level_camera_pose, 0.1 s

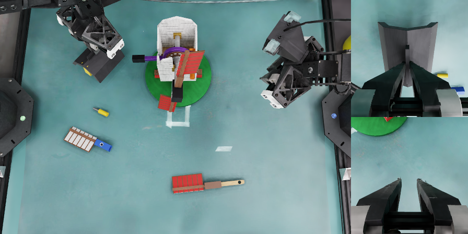R 195 658 243, -40 88 28, 58 0 81, 20. L -208 695 324, -9 99 -12, 81 1 -58, 5. Camera 786, -2 98 22, 100 2 0
R549665311460588528558500581020 L448674331491599488581501442005

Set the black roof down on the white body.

R549665311461588528558500581021 L449672332493599489582500442000
